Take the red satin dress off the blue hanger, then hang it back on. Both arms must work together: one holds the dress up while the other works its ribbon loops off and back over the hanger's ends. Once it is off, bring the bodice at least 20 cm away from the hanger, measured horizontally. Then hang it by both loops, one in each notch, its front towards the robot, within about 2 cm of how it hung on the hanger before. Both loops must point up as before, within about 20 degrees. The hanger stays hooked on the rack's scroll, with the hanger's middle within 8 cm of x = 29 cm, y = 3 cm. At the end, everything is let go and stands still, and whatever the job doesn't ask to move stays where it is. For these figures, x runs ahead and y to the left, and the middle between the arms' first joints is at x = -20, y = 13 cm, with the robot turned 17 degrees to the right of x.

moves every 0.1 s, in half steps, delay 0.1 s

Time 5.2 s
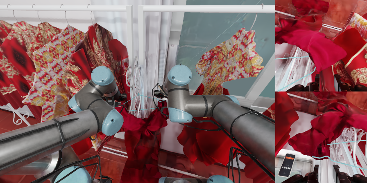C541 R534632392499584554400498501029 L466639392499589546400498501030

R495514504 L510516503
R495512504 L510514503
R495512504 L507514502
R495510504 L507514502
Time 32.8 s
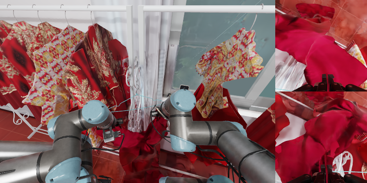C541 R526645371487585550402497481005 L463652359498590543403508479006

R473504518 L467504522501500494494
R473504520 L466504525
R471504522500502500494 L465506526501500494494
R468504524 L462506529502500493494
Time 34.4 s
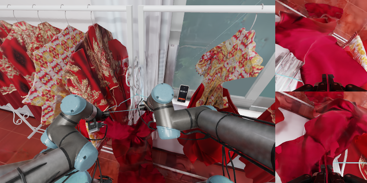C541 R512647384489585552401496484005 L446654373507588546404518480006

R490506540 L480508540501498492494
R493506538 L483506538501498492494
R495504536 L486506535502498493494
R498504527 L490504527502498493494
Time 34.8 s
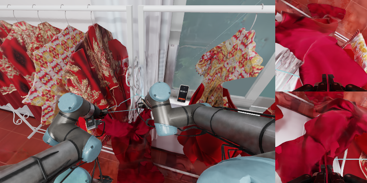C541 R510647388489584553401496485005 L443655378510588547405522480006

R498504524 L491504524504498495494
R500504523 L492504523502498493494
R501504522 L495504524502498493494
R502504523 L495504524
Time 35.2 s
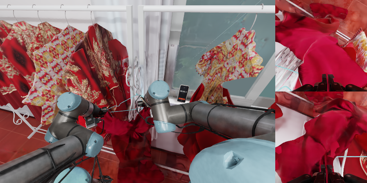C541 R510648392489584553401496485005 L442656381512587548405525479006

R501504522 L496504521
R501504522 L496502521502500496494
R502504519 L496502518
R500504517 L495502516502500496494
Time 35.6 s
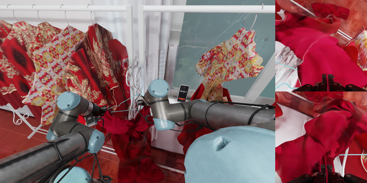C541 R510648394489584553401496485005 L442656383514586548406527479006

R502504516 L496502515
R502504513 L497502512
R501504512 L497502512500498497494
R501504512 L497502510
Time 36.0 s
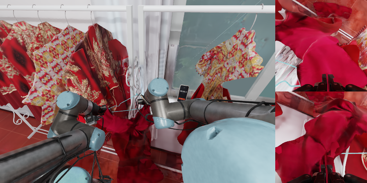C541 R510648396489584553401496485005 L442657385515586549406528479006

R502502509 L497502510
R502502509 L497502510500498497494
R502502509 L497502510
R502502509 L497502510
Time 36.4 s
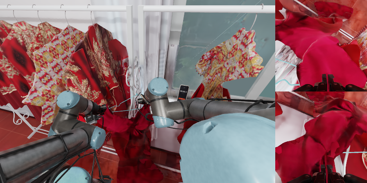C541 R510648397489584553401496485005 L441657386516586549407529479006

R502504509 L496500508500500497494
R502504509 L496500508
R502504509 L496500508
R502502509 L497502510500500497494
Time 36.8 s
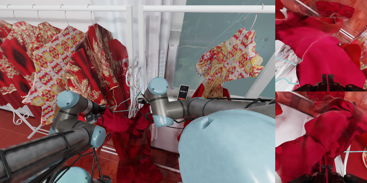C541 R510649398489584553401496485005 L441657387516586549407530478006

R502502509 L497502510
R502502509 L497502510
R502502506 L498502507
R502502506 L498500504
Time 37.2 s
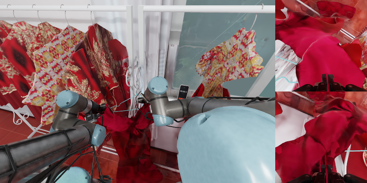C541 R510649399489584553401496485006 L441657388517585549407531479006

R502502503
hold
hold
hold
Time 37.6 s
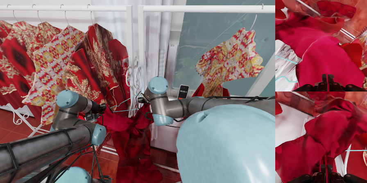C541 R510649400489584553401496485006 L441657389517585549407531479006

hold
hold
hold
hold
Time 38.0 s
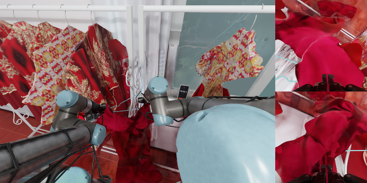C541 R510649400489584553401496485006 L441657389517585549407531479006

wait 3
R499500506 L501502504
R501500512 L503502510
R504500515 L505502514502498499494
R508500517 L509500516
R514496515 L515498514
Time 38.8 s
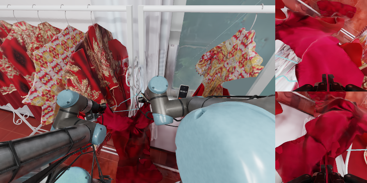C541 R510649401489584553401497485006 L441657390517585549407531478006

R518494511 L520494513
R523488510502500499494 L526492511500500497494
R529482508 L531488512
R533478508 L536488508
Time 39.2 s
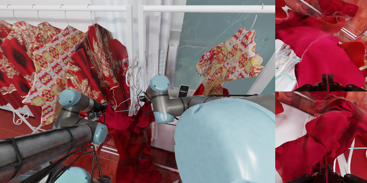C541 R512649402489584553401497485006 L443657391517585550408532478006

R536476505 L539488506499500496494
R532478503 L535490504
R536478501501504504494 L536490501
R538480497499504508494 L534492499500502497494
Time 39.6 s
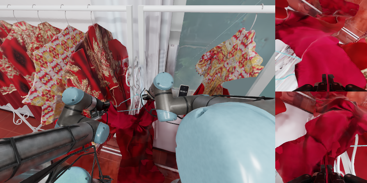C541 R517646403490584553401497485006 L447656392518585550408533478006

R541482494498506511494 L536492498
R543482490498506514494 L536492498
R534486492498504511494 L528494497
R534488492498506511494 L529496498502504499494
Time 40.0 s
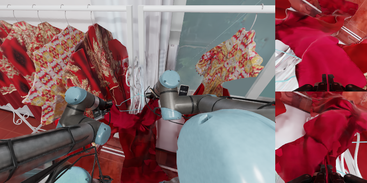C541 R521644403488584553401493487006 L451655392519585550408534479006

R535492494498506514494 L529496498
R540492493498506514494 L532498499
R542492493498506517494 L534498499500504497494
R534494495498506514494 L527500500
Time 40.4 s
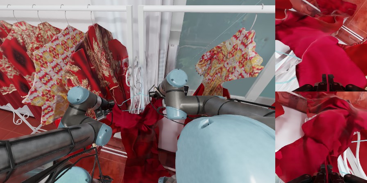C541 R526643402485583553401488490006 L454654392520584550408534480006

R534498495498506514494 L528502501
R535500494498506514494 L530506503499504498494
R540504493498506514494 L532508503
R542504493499508516494 L534508505499506498494
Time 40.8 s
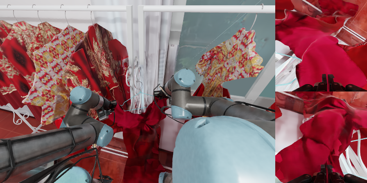C541 R531642402481583553402482493006 L458655392521584549408535481006

R538504494500506513494 L531508504
R540508493499508516494 L531510504
R540510493499508516494 L531512504502504499494
R541512492499510518494 L531514504502506499494
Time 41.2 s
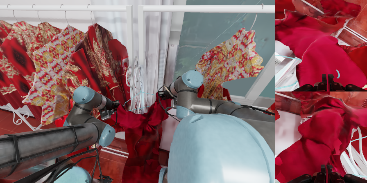C541 R536643401478582553403477496006 L461655392523584549408535483006

R541514492499510518494 L531516504
R534512492499508516494 L527516502
R533516490499508518494 L524516502498506501494
R532518489498508521494 L521518502
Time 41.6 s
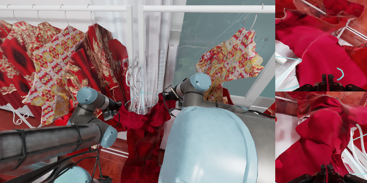C541 R541645400474581553405470500006 L465657393524584549408535485006

R530522487498510524494 L520520503500506503494
R529522488500510523494 L518518504500506503494
R528526487498510524494 L517518502500506503494
R525530486499510526494 L514520502499506506494
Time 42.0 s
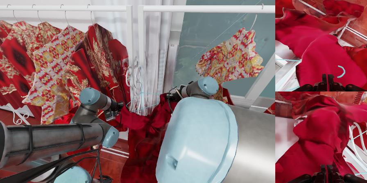C541 R545647399469579554408461504006 L467659393524584548407534486006

R525534486499510528494 L514520502499508506494
R525536486499512528494 L511522502498508507494
R519528488500508523494 L511518502499506506494
R517530490500508523494 L508518501499506506494
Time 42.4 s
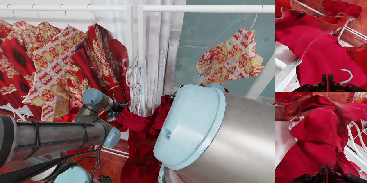C541 R548651397463575555413452508006 L468661394523585547406532489006

R514530489500508523494 L508518501498506507494
R516534488499510526494 L508518501499506508494
R514532489500508523494 L508516501499506508494
R512534493498508524494 L508516504499504508494
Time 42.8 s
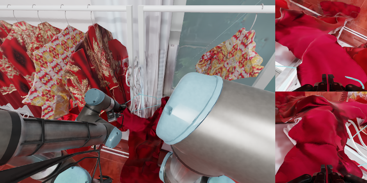C541 R550655396458572556418444511006 L469663394522586546405529491006

R513534498498506524494 L509514506498504511494
R510530500498506521494 L508512507500504510494
R506528505499504518494 L506510511498504511494
R503524510499504516494 L504508515500502510494
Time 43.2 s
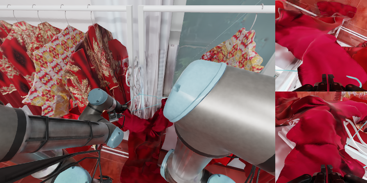C541 R552659396453568556424436514006 L470665395519587546404526492006

R501522514499504516494 L503508518497502510494
R500522517500502513494 L502506519499502508494
R498518514498502511494 L502506516498502507494
R498514514500502510494 L502504516499502506494
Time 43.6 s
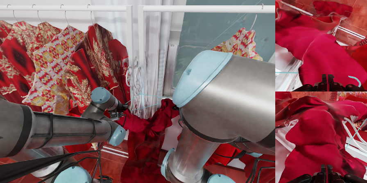C541 R552662397450565557428432515006 L470666397516588545403521493006

R496512515500502507494 L499502516499502506494
R496510515500502507494 L499502516
R496510515500502507494 L499502516499502506494
R496508515500500507494 L500502513
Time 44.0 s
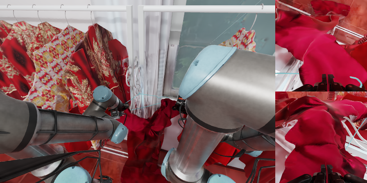C541 R552663399449564557431430516006 L470666399514588545402519494006

R495508514500500507494 L500502513
R497506512 L498502511499500506494
R496506511 L500502510
R496506511 L500502510
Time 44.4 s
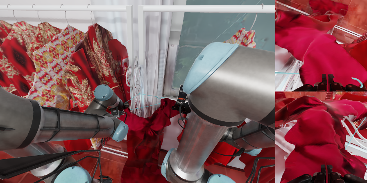C541 R552665400447563557432428516006 L470666400513589544402517494006

R496504508501500504494 L499502508
R496504508 L500502507
R496504508 L500502507500502503494
R496502508 L500502507
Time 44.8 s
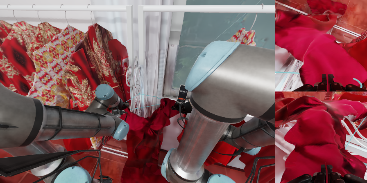C541 R552665401446562557433427516005 L470667401512589544401516494006

R496502508 L500502507
R496502508500500503494 L500502507
R496502508 L499502508
R496502508 L499500508500500503494
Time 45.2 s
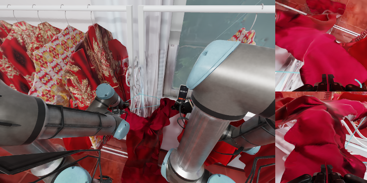C541 R552666402446562557434427516006 L470667402511589544401515494006

R496502508500500503494 L499500508
R496502508 L500500507
R498502507 L499500506
R496500505 L499500506
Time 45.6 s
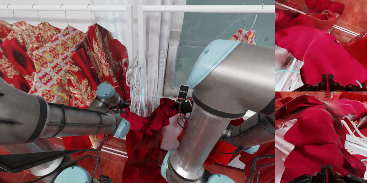C541 R551667403446562557434426517006 L470667403510589544401514494006

R498500504 L500502503
hold
hold
hold
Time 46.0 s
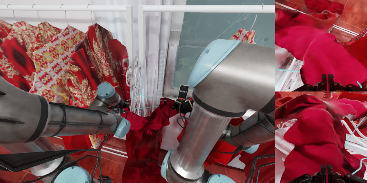C541 R551667404445561557435426517005 L469667403510589544401514494006

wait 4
R499500506
R500500510501498502494 L500500500500496500494
R500500513500496500494
R498498511
R494494509500494490494
R489490506500492480494
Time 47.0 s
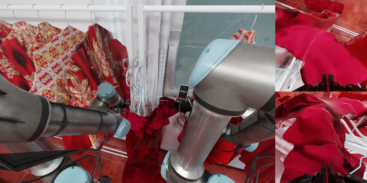C541 R551666405445561557435426516005 L469667404509589544401514493006

R482484506502490466494
R476478505502488456494
R480480503501490462494
R475480504503490458494
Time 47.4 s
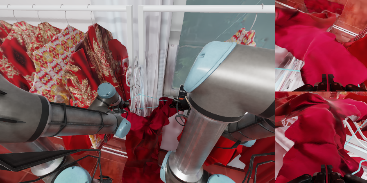C541 R549665406450567555426434513005 L469667403509589544401514492006

R472478503502490453494
R477482502503492460494
R471482502503490458494 L502498499500500503494
R468484501502490456494
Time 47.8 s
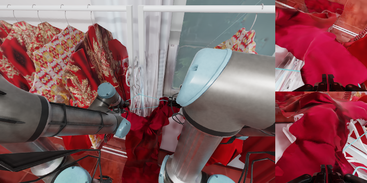C541 R546663406460574553415448509005 L469667403509589544401514492006

R470486503503490460494
R466488501503490460494 L498500501500502507494
R463488500503492460494 L498500501500502510494
R460490500501492462494 L497500502500504513494
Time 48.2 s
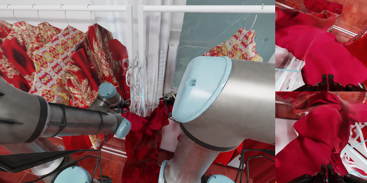C541 R543661406469579553408461505005 L469667403508589544401512493006

R464492499502492466494 L496500501500504513494
R466492498502494469494 L497500500500504513494
R467494500502494473494 L497500500500502513494
R469496498501494474494 L497500500500502513494
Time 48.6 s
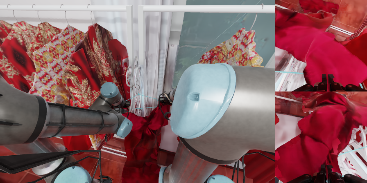C541 R538660406481583552403477501005 L469667403503590544400507494006

R472496499502494476494 L497500500500502513494
R474498499502496479494 L497500500500502510494
R479504498501496482494 L500506500500502510494
R484510499501496482494 L504510502500502510494
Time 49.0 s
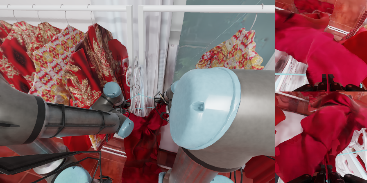C541 R534660406488584553401487499005 L469667403499590544400501495006

R487512500502496483494 L504512502502502509494
R493514498503496488494 L508514501502502509494
R498516497504498489494 L507516500503502508494
R499514496504498492494 L506514498504502505494
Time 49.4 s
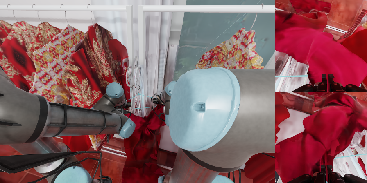C541 R532661407493584554400493497005 L470667404496590544400498496006

R501512492 L505512496
R502510489503500498494 L501510494504500502494
R502508486 L500508493
R502506486 L498506491504500502494
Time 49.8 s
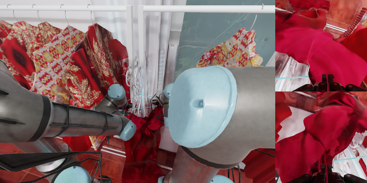C541 R532661406495583555400496497005 L471668404495589546400497497006

R502504486503502500494 L498504491
R502504486 L498504491503502500494
R502504486 L498504491
R503504488503502500494 L498504494503502500495
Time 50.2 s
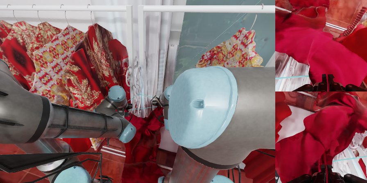C541 R532662405495582557400496497005 L471669403495588547400496497006

R503504488 L498504494
R503502488 L498504494
R503502488502502499494 L500502493503502500494
R503502488 L500502493
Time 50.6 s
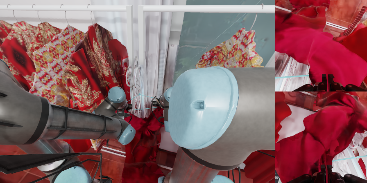C541 R532662404495582558400495497005 L471669402495587549400496497006

R503502488502502499494 L500502493
R503502488 L498502494503500500495
R503502488504502499494 L499502496
R503504490 L499502496
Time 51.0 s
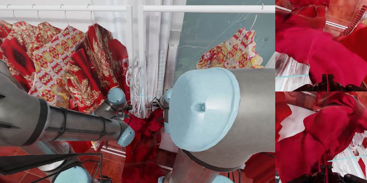C541 R532662403495581558400496498005 L471669402496587549400496498006

R502504493
R501504494
R502504496
R502504496
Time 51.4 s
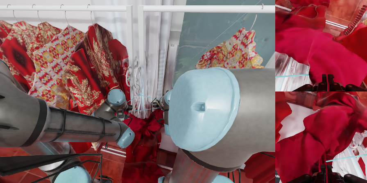C541 R533662402495580560400496498005 L471669401496586550400496498006

R502504496
R502504496
R502504499
R502502499
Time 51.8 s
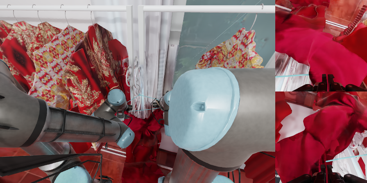C541 R532662402496580560400496498005 L471669401496586550400496498006

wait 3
R502502499497500500520 L498500501500502500520
R502502499497500500520 L498500501500502500520
R502502499497500500520 L500500500500502500521
R502502499497500500520 L500500500500500500520
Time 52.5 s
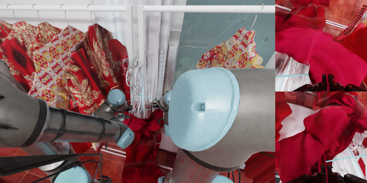C541 R533662402496580560400496498011 L471669401496586550400496498011

R501498502500500500508 L501500502500500500511
hold
R500496503
hold
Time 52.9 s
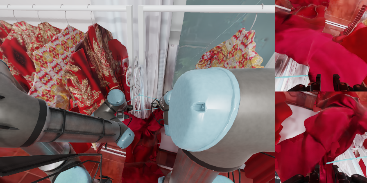C541 R533662402496581559400496498025 L471669401496586550400496498026

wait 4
R500492490 L500490493
R501484482 L501482484
R502482479 L501476482
R502476476500500500505 L502468479500500500506
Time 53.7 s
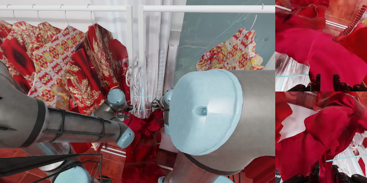C541 R533661401496580560400496498025 L471668401496586550400496498026

R502470476498500501505 L500464480500500500506
R502464476498500501505 L499460478500500500506
R502464479497500500505 L498462481500500500506
R500462480497500500528 L500460483500500500528
